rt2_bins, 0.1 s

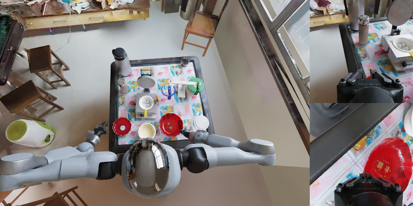R 210 -255 45, 34 35 -87, 54 68 49, 2. L 305 329 222, 73 -22 -65, -29 -96 0, 21. Camera 19 -27 1361, 34 -2 -94, -8 -100 0

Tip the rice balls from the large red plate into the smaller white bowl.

0 128 128 128 127 128 128 255 128 128 128 128 128 128 200
